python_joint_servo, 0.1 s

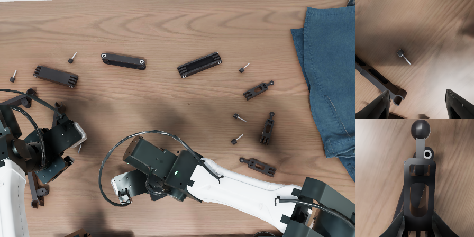R joints 62 100 64 -28 -4 -50, 182 112 81, 14 41 -90, 90 32 29, 21. L joints 23 69 51 -59 17 76, 228 298 141, 31 -18 -93, -78 -61 -14, 52. Camera 30 19 907, 34 1 -94, -2 -100 -2
right.servo_j([1.090, 1.739, 1.110, -0.491, -0.075, -0.877])
right.gripper.move(0.021)
left.servo_j([0.395, 1.209, 0.891, -1.037, 0.294, 1.326])
left.gripper.move(0.052)

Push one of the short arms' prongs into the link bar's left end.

right.servo_j([1.053, 1.669, 1.025, -0.349, -0.002, -1.050])
right.gripper.move(0.010)
left.servo_j([0.329, 1.354, 1.007, -1.141, 0.388, 1.283])
